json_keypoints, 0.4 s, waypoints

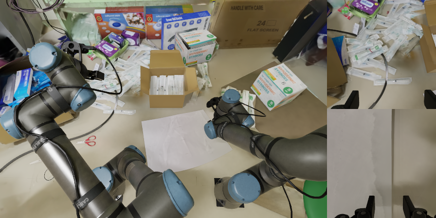R 375 -265 20, 0 1 -100, 52 -86 0, 42. L 378 363 427, 49 0 -87, -2 -100 -1, 88. Camera -117 47 1064, 49 0 -87, 4 -100 2
{"right": {"points": [375.3, -265.2, 140.1, 359.1, -238.0, 20.3, 391.3, -291.1, 20.0]}, "left": {"points": [318.3, 363.2, 531.1, 376.5, 309.0, 426.4, 378.8, 416.6, 427.3]}}

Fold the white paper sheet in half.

{"right": {"points": [375.9, -265.0, 137.5, 359.4, -237.8, 17.7, 391.6, -290.8, 17.3]}}
